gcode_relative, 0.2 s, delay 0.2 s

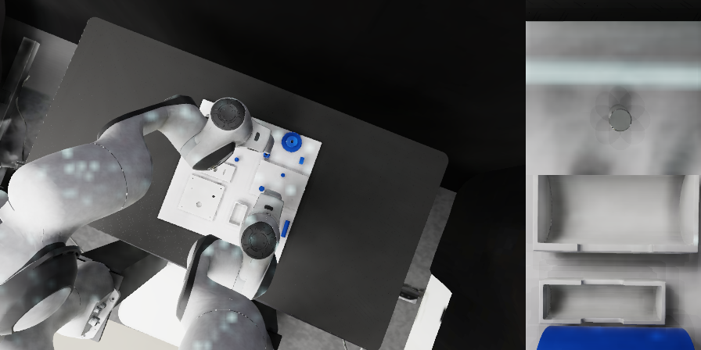R 352 -161 42, 0 -1 -100, 100 1 0, 77. L 563 -15 28, 0 -1 -100, 0 -100 1, 24. Camera 448 -132 910, 4 2 -100, 35 -94 0

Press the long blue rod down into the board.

T1 G91 G1 X4.0 Y-23.0 Z14.8 A-0.1 B0.0 C0.2 S78.0
T2 G91 G1 X-2.8 Y4.1 Z21.7 A0.0 B0.0 C0.0 S29.7
